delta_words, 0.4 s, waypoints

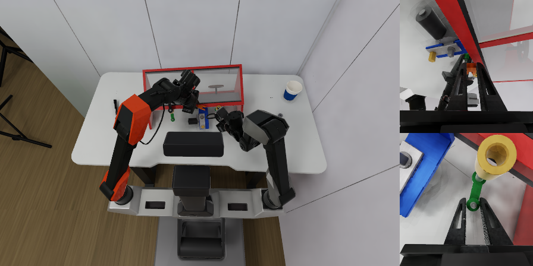R 89 859 563, -39 45 80, 80 -28 54, 19. L -22 754 558, 33 88 34, 29 -44 85, 13. Camera 892, -1 87 48, 100 2 0

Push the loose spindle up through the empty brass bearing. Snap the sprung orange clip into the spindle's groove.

R right 0 close 19 L right 27 down 4 away 4 tipaway 2 ccw 3 tipright 2 close 13
